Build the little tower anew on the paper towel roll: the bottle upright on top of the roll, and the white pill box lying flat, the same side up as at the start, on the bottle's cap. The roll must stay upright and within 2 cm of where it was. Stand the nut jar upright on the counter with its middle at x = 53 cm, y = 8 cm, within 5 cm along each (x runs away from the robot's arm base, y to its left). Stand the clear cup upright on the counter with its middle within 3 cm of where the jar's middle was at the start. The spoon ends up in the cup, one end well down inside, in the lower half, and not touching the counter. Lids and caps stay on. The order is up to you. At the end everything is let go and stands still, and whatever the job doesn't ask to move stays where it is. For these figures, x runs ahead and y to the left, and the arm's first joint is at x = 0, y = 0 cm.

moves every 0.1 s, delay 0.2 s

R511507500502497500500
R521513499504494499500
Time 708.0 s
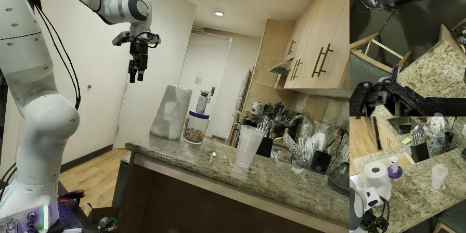C511 R464523491514597478454526585087e404466397

R530518498505493499495
R528518498505492499495
R527517499505492498494
R528517498506492498500
R527517498506492499495
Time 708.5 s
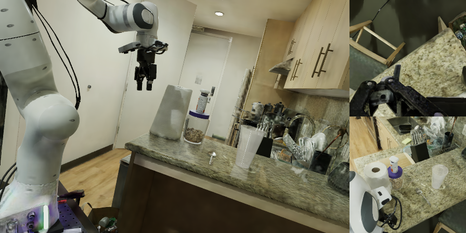C511 R476530491517598487445520581082e404466395

R528517498505493499500
R527517500505493499495
R527517500505492499500
R528517499506492499495
R528517499506492499500
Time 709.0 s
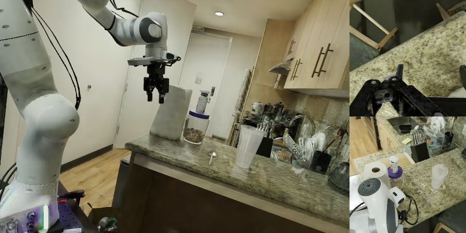C511 R490539490520598498435515574075e406466394

R527517500505492499495
R527517500505492499500
R528517501506492499500
R527518500506492499500
R526517500505493499495
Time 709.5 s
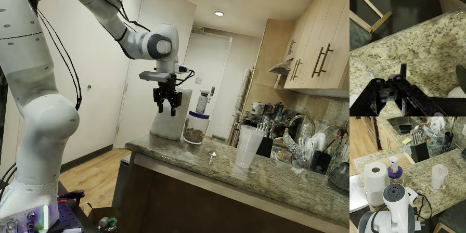C511 R505548489521597510425510565068e411465395

R527517501505493499495
R528517501506492500494
R527517500506492500500
R527516500506492499495
R527515501505492499500
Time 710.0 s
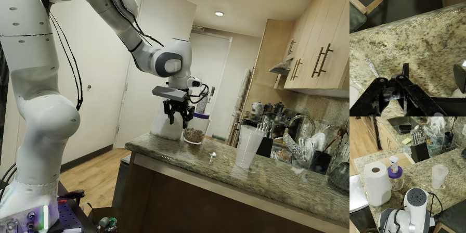C511 R519557489520595522416505555061e419464399

R528517501505492499495
R529517501506492499500
R527516502506492499500
R527515501506492499500
R528515502506492499495
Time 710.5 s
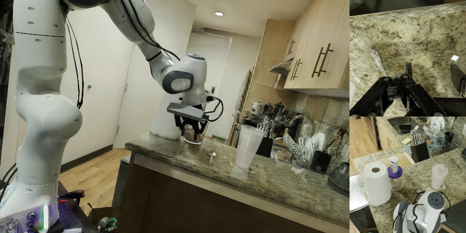C511 R533566488518592534409502542054e430464406

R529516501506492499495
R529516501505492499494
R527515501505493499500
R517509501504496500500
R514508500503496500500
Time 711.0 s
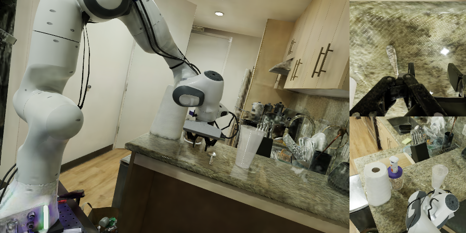C511 R547575488514589544404501529048e441467416

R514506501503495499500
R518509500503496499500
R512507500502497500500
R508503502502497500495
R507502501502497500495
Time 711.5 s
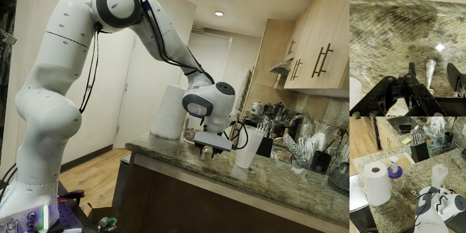C511 R555580487512586549402500522047e449471422

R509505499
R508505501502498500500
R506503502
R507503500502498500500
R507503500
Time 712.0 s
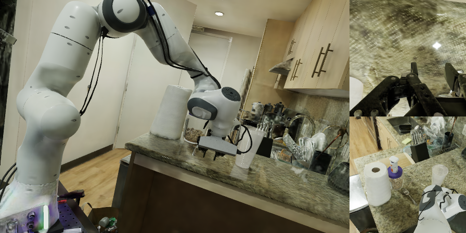C511 R559582487509585552402500518042e453473424

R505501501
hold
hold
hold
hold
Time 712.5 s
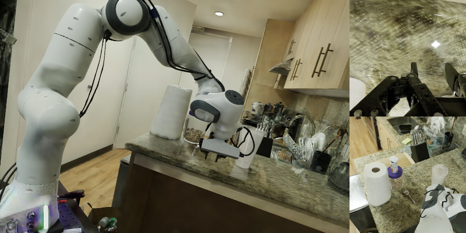C511 R561583487509584553401500517042e454474425

R492499508
R484499515
R478499520
R479500518
R488500509
R490500507500500499500
R490500508
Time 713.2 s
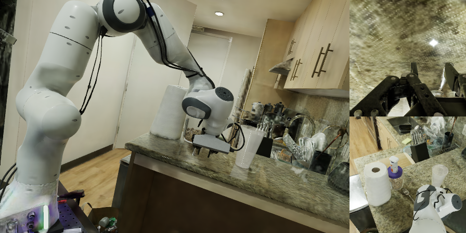C511 R553583495508584553401500516042e451472425

R487500511
R492500508
R494500505
R495500504
R493500505
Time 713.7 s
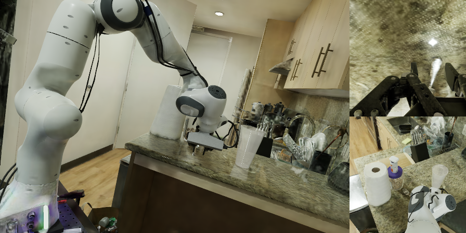C511 R548583500509584554401500516042e448471425

R494500505
R495500504
R495500504
R496500503
R498500501
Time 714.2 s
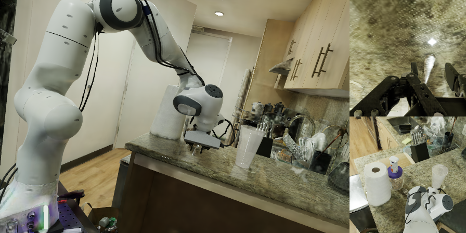C511 R545582502509584554401500516042e447471424

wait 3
R500502502
R500505503
R501507505
R502507505
R502503504
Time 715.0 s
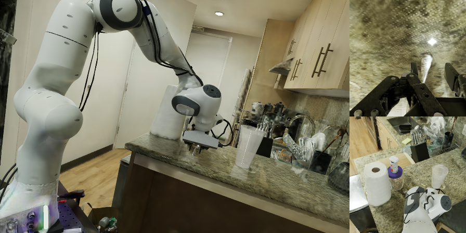C511 R544583503509584554401500516042e447471425

R502503503
R502505504
R502507504
R501506503
R501503502
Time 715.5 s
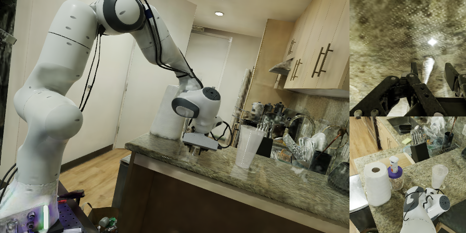C511 R545586505509584553401500516042e449472427

R501502502
R501504502
R501505502
R501504502
R501504502
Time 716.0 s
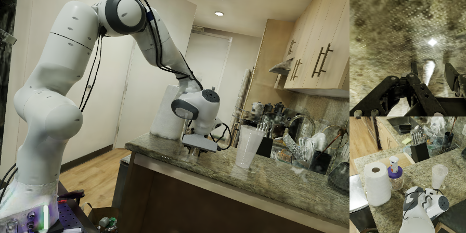C511 R545588505509584554401500516042e450473428

R501505502
R500500500
R500500500
hold
hold
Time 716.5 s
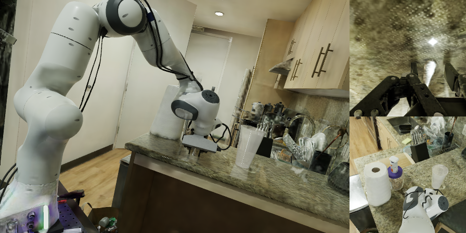C511 R545588506509584554401500516042e450473428

R500499500500500500460
R500499500500500500460
R500499500500500500461
R500500500500500500471
R500500500500500500480
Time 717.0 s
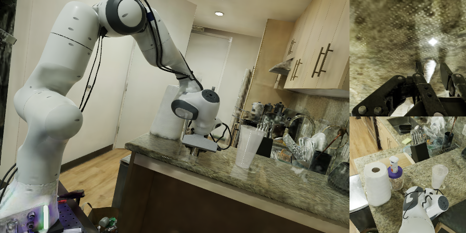C511 R545588506509584554401501516024e450473428

R500500500500500500483
R500500500500500500483
R500484500501503503483
R500467500502506506490
R500450500503510509490
R499447499504513512490
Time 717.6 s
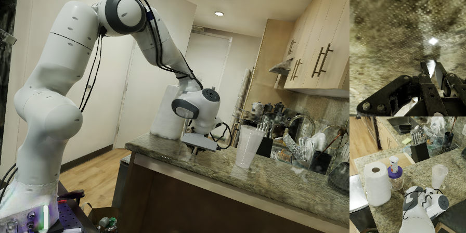C511 R545584506509584554402497520016e449472427

R499450499503513513490
R500449500504513513490
R501451500504513512490
R501453500504513512490
R502457500503514513490
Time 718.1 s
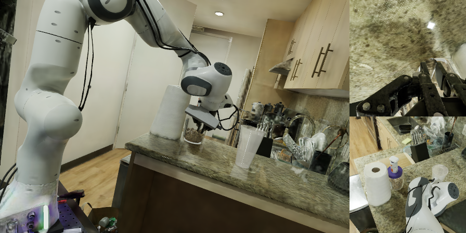C511 R545557506504581559413475541016e442468417

R504459500503514513490
R506463500503513513490
R507466501504513512490
R509470501504513512490
R509472502504513513490
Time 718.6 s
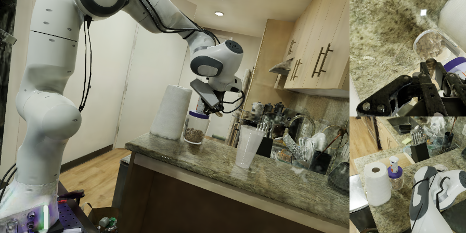C511 R547535506502577563435453559016e439466413

R511475501504513513490
R513476501504514512490
R512479502504514512490
R512478503505513513490
R513478502505513513490
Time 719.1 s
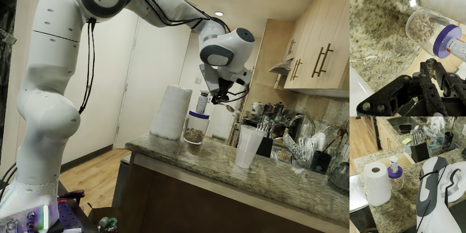C511 R552522506502573568465437569016e441467413

R514479501504513512490
R513479502504513512490
R513480502504514513490
R515482501504514513490
R514483502504513512490
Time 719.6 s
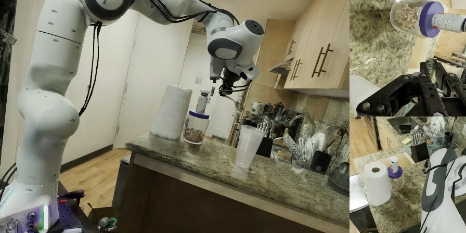C511 R559511507503568573499427568016e444468415

R515483503505513512490
R516485501504513512490
R516486501504513512490
R516487502504513512490
R517490502505514512490
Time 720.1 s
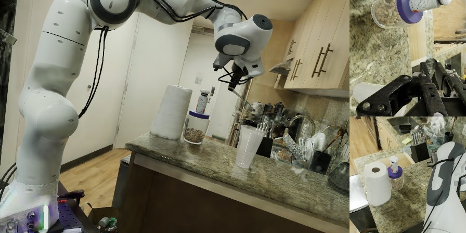C511 R567503507508564576534426558016e448469417

R519492502504514512490
R520494503504514512490
R521495503504513512490
R521497502505513512490
R520498501504514512490
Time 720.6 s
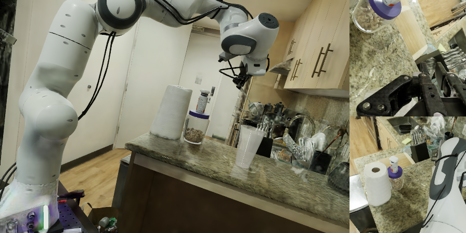C511 R577499508514560578566435538016e453472421

R520498502504514512490
R519497503504514512490
R519498502504513512490
R519498501504513512490
R518498502504514512490
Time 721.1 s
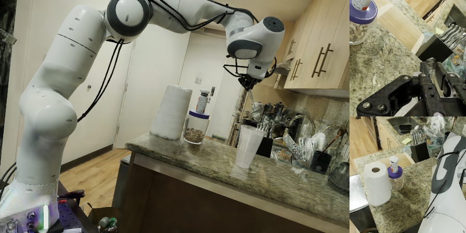C511 R587499508520559578585450516016e458475424

R518498502504514512490
R516498503504514512490
R516498502504514512490
R516498502504513511490
R515498502503512511490
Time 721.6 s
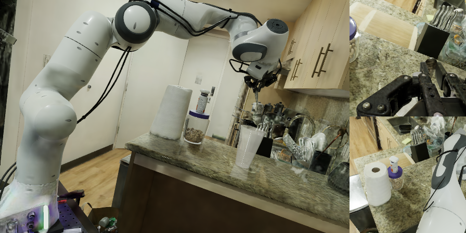C511 R597499508527559576596474486016e464479427

R510498501502508507490
R507498501501506505490
R506498501502507506490
R509498502502507506490
R508499502502506505490
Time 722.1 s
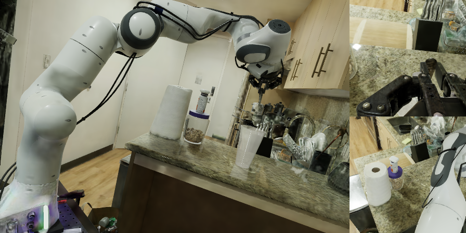C511 R602499508531559574595490469016e468483429

R507499501501506505490
R506498501502506505490
R505498502501505504490
R503499501500502502490
R501498501
